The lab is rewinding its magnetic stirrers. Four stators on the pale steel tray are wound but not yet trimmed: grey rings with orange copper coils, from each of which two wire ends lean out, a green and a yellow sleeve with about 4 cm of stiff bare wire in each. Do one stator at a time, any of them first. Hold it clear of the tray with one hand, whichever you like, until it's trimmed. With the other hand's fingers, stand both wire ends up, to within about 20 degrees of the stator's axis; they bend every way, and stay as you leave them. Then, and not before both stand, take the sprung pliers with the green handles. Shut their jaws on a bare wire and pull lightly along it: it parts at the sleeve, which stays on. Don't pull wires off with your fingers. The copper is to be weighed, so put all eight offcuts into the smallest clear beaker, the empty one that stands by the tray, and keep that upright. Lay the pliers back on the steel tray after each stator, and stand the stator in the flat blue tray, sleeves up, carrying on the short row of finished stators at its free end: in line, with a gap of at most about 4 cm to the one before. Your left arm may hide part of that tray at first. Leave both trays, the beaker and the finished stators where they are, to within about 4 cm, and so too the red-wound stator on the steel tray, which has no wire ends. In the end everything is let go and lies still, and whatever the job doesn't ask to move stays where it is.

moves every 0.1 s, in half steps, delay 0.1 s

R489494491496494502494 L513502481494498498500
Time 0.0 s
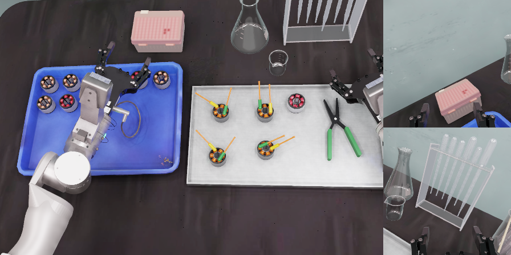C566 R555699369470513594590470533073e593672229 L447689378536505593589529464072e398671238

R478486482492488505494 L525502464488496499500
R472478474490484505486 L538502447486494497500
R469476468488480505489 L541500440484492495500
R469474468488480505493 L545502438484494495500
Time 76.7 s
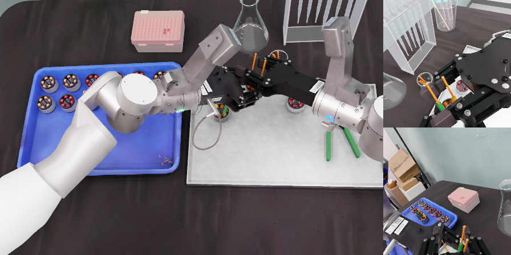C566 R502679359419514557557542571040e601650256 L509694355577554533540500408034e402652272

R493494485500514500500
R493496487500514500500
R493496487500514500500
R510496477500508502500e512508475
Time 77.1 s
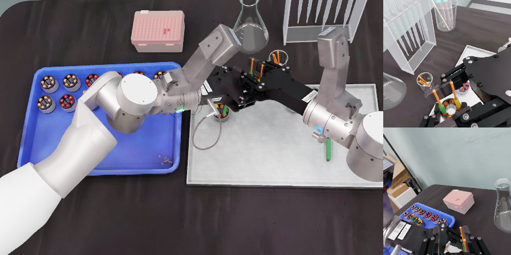C566 R501678358426514566565542563040e603650253 L509694355577554533540500408034e402652272

R527496468e523498466
R545500466
R549500464500502496500
R546508472497508490505
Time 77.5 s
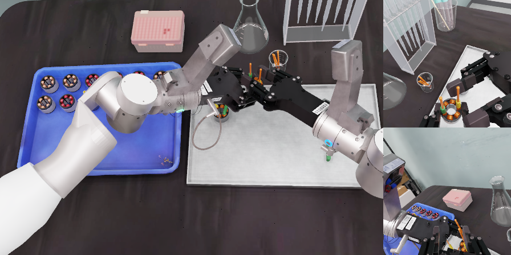C566 R507677352428514568566542562040e607649248 L509694355577554533540500408034e402652272

R539518481497512486505
R538528479496516480506
R544536476492520475500
R546538472490520473505
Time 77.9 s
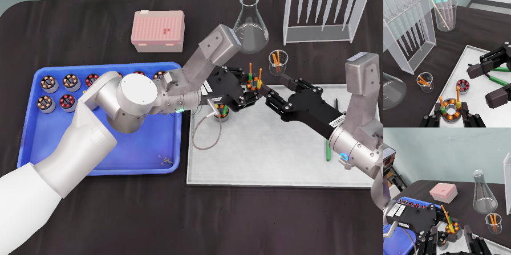C566 R516681348437524574577535553046e612645242 L509694355577554533540500408034e402652272

R548534474490520475500
R550536472488520475505
R550538472488520475500
R548538472486520475505
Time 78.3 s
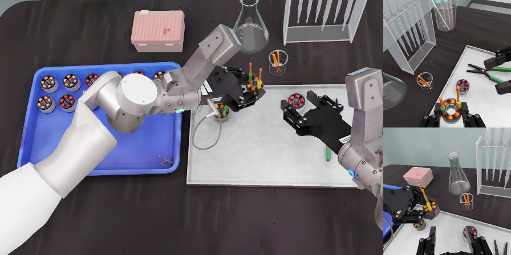C566 R526688344456540580590523538051e615643239 L509694355577554533540500408034e402652272

R550540472482520475500
R550536472480518478505
R546530476482516481500
R529518486491512489500e498508496
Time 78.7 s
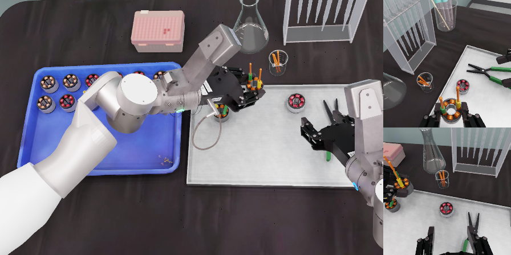C566 R537697338476557578597511522056e615642238 L509694355577554533540500408034e402652272

R523514490491508491500e498510496
R523520486489508491500
R523516488489508493500
R517514489492506495500
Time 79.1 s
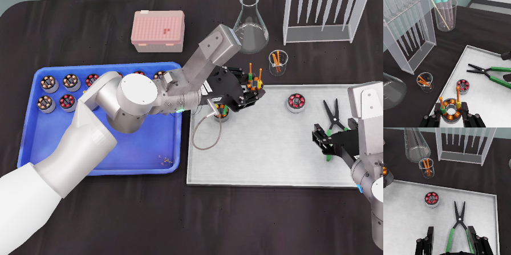C566 R543701336486565575599505515057e615643238 L509694355577554533540500408034e402652272

R513508493496506496500
R509506493496504496500
R509506493496504496500
R510506495496504496500
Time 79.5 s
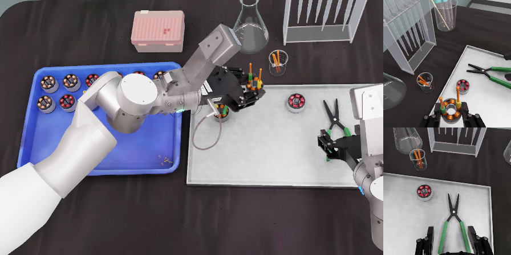C566 R546703334491568572599502511057e615643238 L509694355577554533540500408034e402652272

R510506495496502496500
R510504497496502496500
R508502499
R504498502
